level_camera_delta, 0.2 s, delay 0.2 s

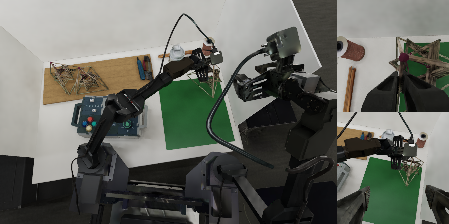R 212 425 244, -24 70 67, 94 0 34, 68. L 199 779 490, 56 73 40, 22 33 -92, 2. Camera 995, 1 95 31, 100 -1 0

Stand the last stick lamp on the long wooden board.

R500500500 L499494498500499499498
